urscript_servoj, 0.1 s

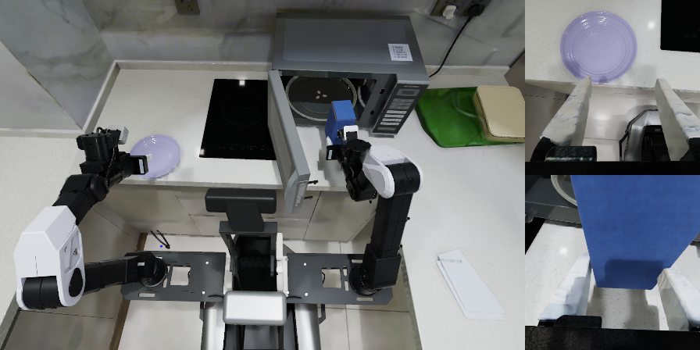R joints 10 119 -24 -75 -5 1, 432 -259 123, 95 8 -31, 9 -100 1, 61. L joints 6 76 -45 14 -6 2, 276 351 223, 74 1 -67, 1 -100 0, 60. Camera -147 -36 888, 49 3 -87, 4 -100 -2
servoj([0.1742, 2.0727, -0.4231, -1.3098, -0.0868, 0.0239]) # right
rq_move(101) # right
servoj([0.1112, 1.3295, -0.7891, 0.2369, -0.1120, 0.0297]) # left
rq_move(104) # left

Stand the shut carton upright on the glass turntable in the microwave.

servoj([0.1816, 2.1279, -0.5691, -1.2278, -0.0988, 0.0284]) # right
rq_move(129) # right
